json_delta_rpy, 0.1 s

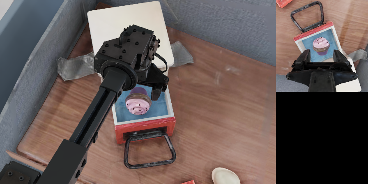R 343 19 128, -2 1 -100, -23 97 1, 52. Camera 81 -107 755, 37 18 -91, 43 -90 0

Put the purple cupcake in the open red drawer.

{"arm": {"position": {"x": 0.4, "y": -0.2, "z": 2.3}, "rotation": {"roll": 0.0, "pitch": -0.2, "yaw": 0.0}, "grip": 1.00}}
